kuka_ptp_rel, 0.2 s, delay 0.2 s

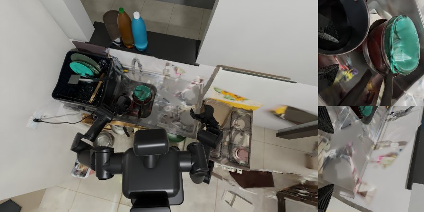R joints 18 -8 -27 -154 16 72 57, 382 -332 344, 79 22 -57, 27 -96 1, 95. L joints -19 48 -34 -101 27 52 -26, 456 220 109, 34 -40 -85, -72 -69 4, 46. Camera 20 -44 1450, 32 0 -95, -3 -100 -1

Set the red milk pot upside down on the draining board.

L: PTP_REL {A1 -0.10, A2 -0.19, A3 -0.17, A4 0.35, A5 -0.15, A6 -0.14, A7 -0.01}
L: GRIP(2.0)
